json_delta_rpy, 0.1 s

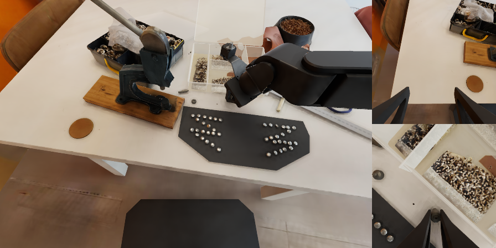R 512 -104 21, 32 23 -92, 59 -81 0, 13. L 410 450 179, 73 -13 -67, -17 -99 1, 64. Base. Camera 218 23 383, 50 0 -87, 0 -100 0

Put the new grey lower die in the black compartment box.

{"right": {"position": {"x": 0.6, "y": -0.9, "z": -0.1}, "rotation": {"roll": -0.1, "pitch": 0.0, "yaw": -0.4}, "grip": 0.06}}
